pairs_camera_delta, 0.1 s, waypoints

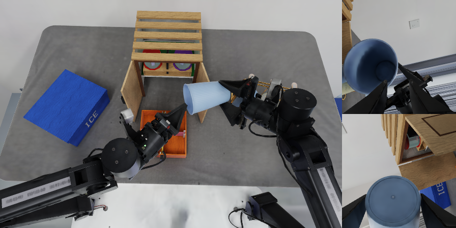R 136 -57 579, -71 -48 51, 6 69 72, 62. L 24 -10 511, 66 -67 34, 21 -27 -94, 26. Camera 855, 1 -40 -92

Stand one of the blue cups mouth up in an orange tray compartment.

R: position x=+1 y=-1 z=+0 rotation rx=+0.3 ry=+0.2 rz=+0.0 grip=-26 | L: position x=+11 y=-16 z=+6 rotation rx=-0.1 ry=+0.2 rz=-0.2 grip=+1
